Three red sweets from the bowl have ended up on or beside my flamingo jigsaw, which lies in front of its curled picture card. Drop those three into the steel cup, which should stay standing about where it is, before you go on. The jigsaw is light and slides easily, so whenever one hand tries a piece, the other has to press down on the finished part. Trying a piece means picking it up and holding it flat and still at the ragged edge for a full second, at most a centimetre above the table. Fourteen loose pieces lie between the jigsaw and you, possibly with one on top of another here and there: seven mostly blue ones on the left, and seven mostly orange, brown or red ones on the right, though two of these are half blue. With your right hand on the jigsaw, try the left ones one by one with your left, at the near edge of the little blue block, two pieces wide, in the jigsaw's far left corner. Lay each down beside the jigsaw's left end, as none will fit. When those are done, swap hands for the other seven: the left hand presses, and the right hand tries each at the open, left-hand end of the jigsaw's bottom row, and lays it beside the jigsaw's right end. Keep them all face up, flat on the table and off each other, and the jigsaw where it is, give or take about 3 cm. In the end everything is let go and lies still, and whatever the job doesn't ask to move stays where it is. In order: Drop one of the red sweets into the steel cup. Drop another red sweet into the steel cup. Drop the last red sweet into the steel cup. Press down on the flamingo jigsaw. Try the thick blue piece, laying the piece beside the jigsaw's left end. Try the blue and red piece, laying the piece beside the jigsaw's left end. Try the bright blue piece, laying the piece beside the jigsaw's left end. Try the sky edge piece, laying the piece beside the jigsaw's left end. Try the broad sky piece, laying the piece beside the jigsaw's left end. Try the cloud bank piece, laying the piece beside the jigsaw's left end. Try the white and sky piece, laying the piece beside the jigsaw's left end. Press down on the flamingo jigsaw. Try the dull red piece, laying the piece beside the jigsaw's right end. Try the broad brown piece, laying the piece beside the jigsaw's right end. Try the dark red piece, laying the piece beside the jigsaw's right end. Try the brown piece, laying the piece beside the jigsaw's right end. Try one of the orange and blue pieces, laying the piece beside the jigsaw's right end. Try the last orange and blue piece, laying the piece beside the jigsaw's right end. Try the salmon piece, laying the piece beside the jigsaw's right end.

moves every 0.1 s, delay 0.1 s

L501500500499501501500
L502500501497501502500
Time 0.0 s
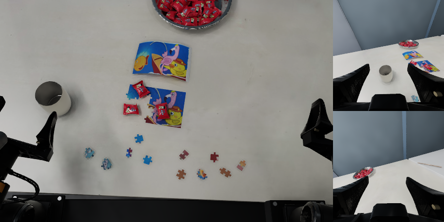C569 R579621297517518597595523479100 L433632302523524594596511474100

L507499503491505508493
L512497506485509514493
L523496512477516522486
L530499517472522528489
L538507523469527533484
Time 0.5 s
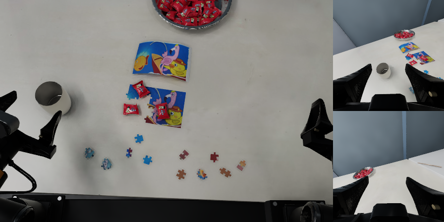C569 R579621297517518597595523479100 L438632305528547584589519459086

L542515525468531535489
L550528524468534533484
L555537523468536532488
L557549517468538531484
L557557512468539530489
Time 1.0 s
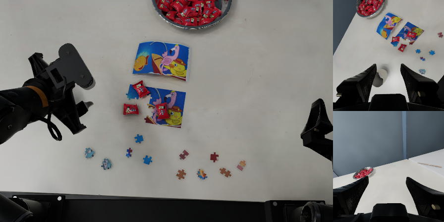C569 R579621297517518597595523479100 L460644316519593533540523411057

L549556503473534525489
L540551497477529520493
L525534495484518512500
L514520495490511507500
L506508496495505503500
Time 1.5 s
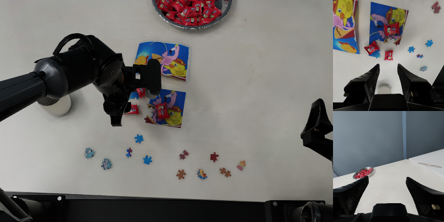C569 R579621297517518597595523479100 L474662317500600501502501400046

L503503497497502502500
L502501498
L501500498
L501500498
L501501497
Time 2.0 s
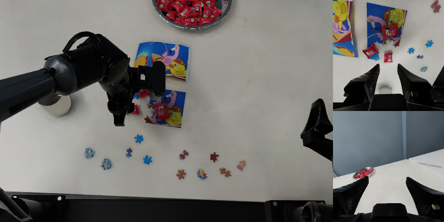C569 R579621297517518597595523479100 L476663317499600499500499400046

L501501498
hold
hold
hold
hold
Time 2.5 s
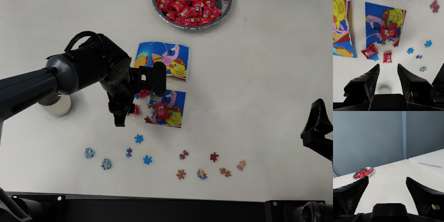C569 R579621297517518597595523479100 L476663316498600498500498400046

L501502500
L501504501500499500500
L503512502500497499500
L506520504501495499500
L506526504501495499500
L504529503501496499500
L501523501
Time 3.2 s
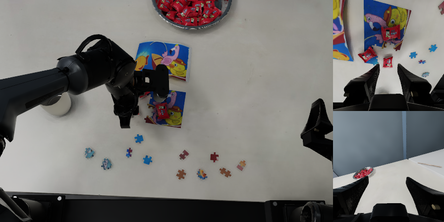C569 R579621297517518597595523479100 L478671317498600497504497400046

L500516501
L499508501
L499504501
L499503501
L498503500
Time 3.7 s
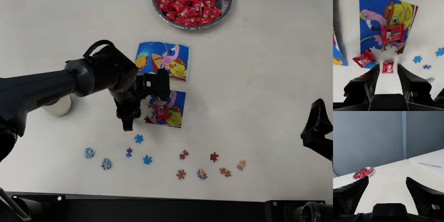C569 R579621297517518597595523479100 L478674317498600497505497400046

L498503501
L498503500
L499502501
hold
hold
hold
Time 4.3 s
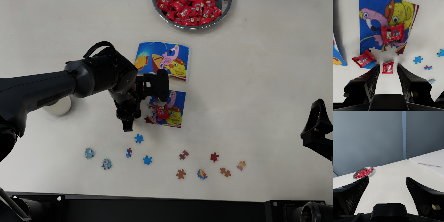C569 R579621297517518597595523479100 L478674317499600497505497400046

L499500500500500501460
L499500500500500500460
L500500499500500500469
L500500499500500500474
L500500499500500500474
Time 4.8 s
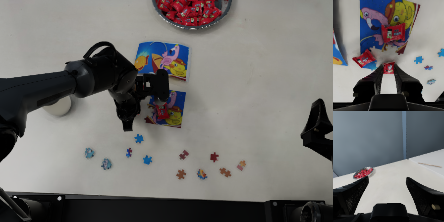C569 R579621297517518597595523479100 L478675317499600498505498400026

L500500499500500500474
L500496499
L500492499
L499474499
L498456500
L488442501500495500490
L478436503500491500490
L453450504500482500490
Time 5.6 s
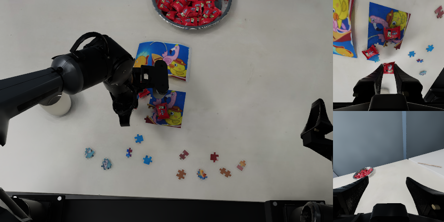C569 R579621297517518597595523479100 L476662317498600499507499400018

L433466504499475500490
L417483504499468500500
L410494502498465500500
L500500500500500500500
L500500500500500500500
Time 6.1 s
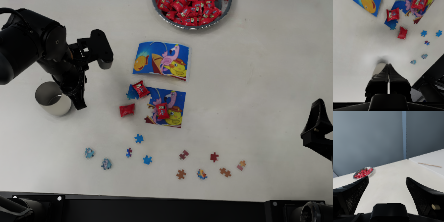C569 R579621297517518597595523479100 L449652320498600499541499409000

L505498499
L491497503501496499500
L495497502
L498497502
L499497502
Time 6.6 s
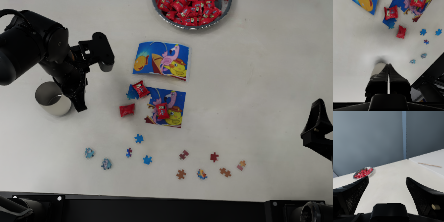C569 R579621297517518597595523479100 L450652319498600497539498408000

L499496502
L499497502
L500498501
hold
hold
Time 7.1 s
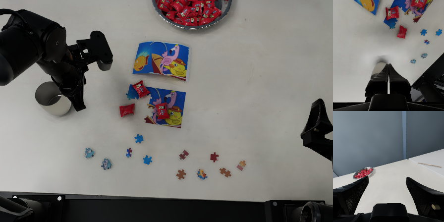C569 R579621297517518597595523479100 L450652320498600498540499408000

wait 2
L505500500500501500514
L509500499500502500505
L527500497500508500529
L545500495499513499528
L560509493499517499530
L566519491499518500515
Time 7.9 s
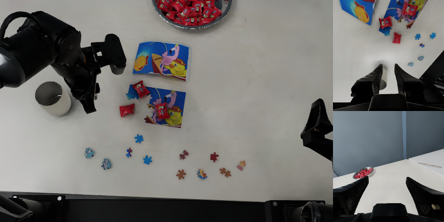C569 R579621297517518597595523479100 L461652319499600499528499404039

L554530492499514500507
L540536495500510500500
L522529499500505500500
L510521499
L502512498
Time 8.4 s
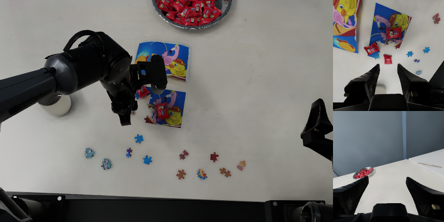C569 R579621297517518597595523479100 L477663317500600499515499401046

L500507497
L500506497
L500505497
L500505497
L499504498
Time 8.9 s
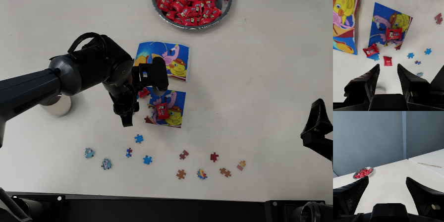C569 R579621297517518597595523479100 L477664316499600499515499401046

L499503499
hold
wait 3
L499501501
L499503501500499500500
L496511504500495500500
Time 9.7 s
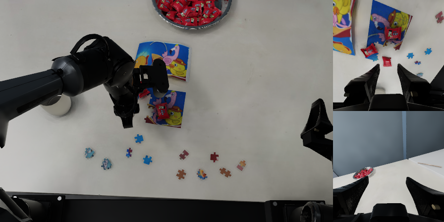C569 R579621297517518597595523479100 L477665316499600498514498401046

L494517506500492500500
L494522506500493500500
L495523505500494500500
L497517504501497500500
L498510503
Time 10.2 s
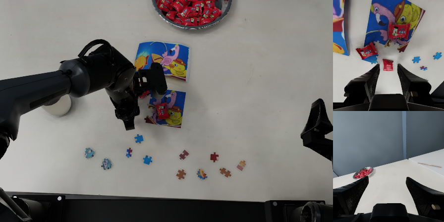C569 R579621297517518597595523479100 L476672317498600497521498402046

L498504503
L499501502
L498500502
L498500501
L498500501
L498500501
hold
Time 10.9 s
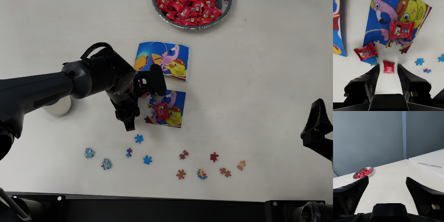C569 R579621297517518597595523479100 L476674317498600498522499402046

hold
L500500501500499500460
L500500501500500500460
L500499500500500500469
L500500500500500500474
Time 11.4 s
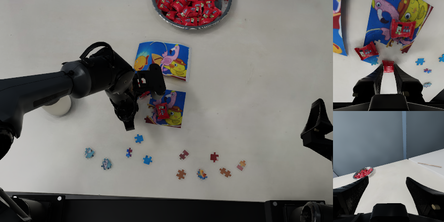C569 R579621297517518597595523479100 L475674317499600498522499403027

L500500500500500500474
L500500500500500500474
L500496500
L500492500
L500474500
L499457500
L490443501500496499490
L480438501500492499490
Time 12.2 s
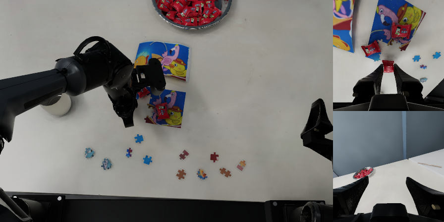C569 R579621297517518597595523479100 L475667318499600499523500403027

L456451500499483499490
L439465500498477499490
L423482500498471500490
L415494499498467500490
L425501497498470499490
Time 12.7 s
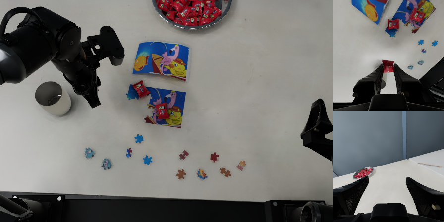C569 R579621297517518597595523479100 L448651322499600500554501416027

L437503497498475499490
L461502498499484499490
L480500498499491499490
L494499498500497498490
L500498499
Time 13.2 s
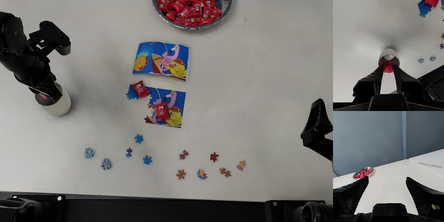C569 R579621297517518597595523479100 L430652321499600497573499432026

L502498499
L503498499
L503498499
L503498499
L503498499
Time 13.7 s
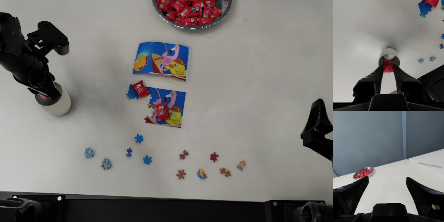C569 R579621297517518597595523479100 L430652321500600497573498432026

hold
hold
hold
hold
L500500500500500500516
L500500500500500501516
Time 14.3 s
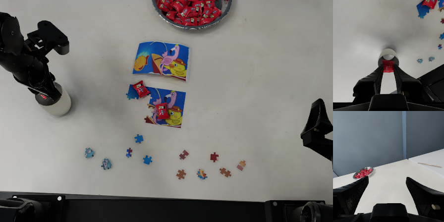C569 R579621297517518597595523479100 L431652321501600498573498432027

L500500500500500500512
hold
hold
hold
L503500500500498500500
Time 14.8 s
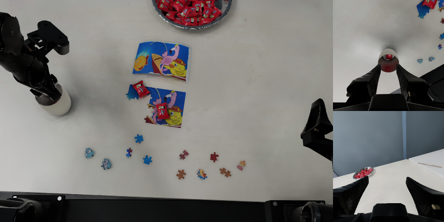C569 R579621297517518597595523479100 L431652321501600498573498432040

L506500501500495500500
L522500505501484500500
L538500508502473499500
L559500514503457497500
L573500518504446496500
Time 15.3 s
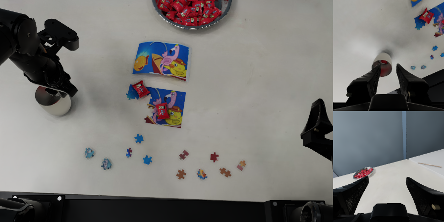C569 R579621297517518597595523479100 L443652323503600501588498452040

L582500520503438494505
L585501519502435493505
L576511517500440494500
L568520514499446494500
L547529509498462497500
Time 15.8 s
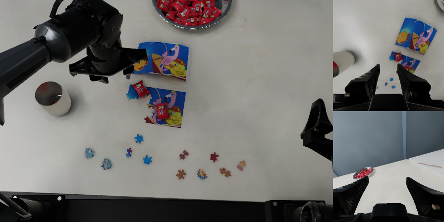C569 R579621297517518597595523479100 L476655330507599508594490533045

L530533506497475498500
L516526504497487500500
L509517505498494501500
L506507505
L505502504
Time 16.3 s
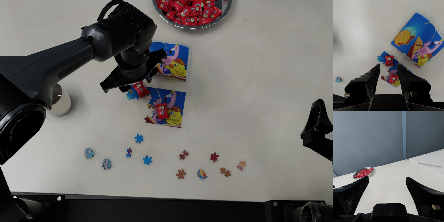C569 R579621297517518597595523479100 L483665331504600504585494552045

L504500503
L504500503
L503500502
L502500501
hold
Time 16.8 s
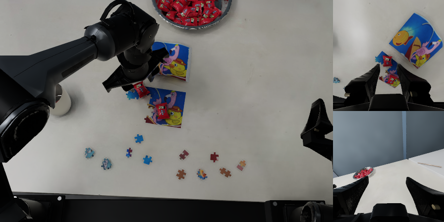C569 R579621297517518597595523479100 L484665331505600505585493553045

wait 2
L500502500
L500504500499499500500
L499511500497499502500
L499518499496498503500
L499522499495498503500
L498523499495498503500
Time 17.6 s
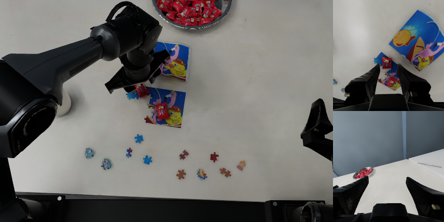C569 R579621297517518597595523479100 L484670331502600502584497554045

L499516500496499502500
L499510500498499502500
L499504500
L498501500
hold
